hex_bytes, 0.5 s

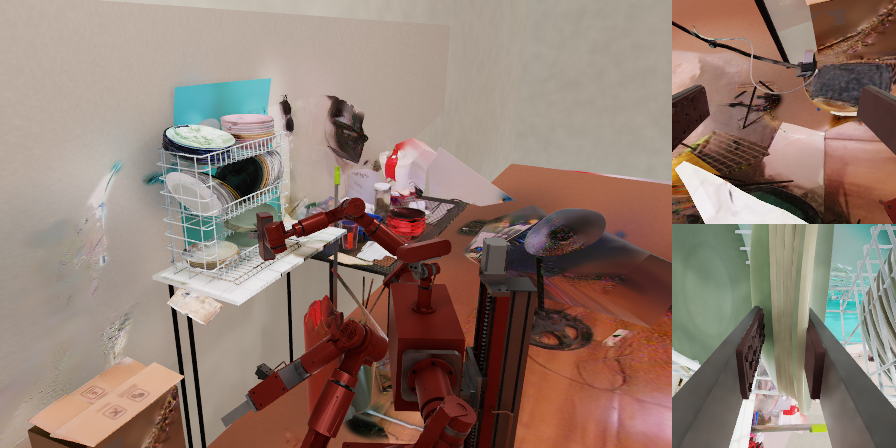R -304 682 1827, -38 10 92, -3 -99 10, 20. L -195 726 857, -74 66 8, 37 31 88, 94. Base. Head -60 15. Camera 794, 0 34 94, 100 0 0

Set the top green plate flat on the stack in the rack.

81D7AF846866793804FFF800800800800800800000800800800800800
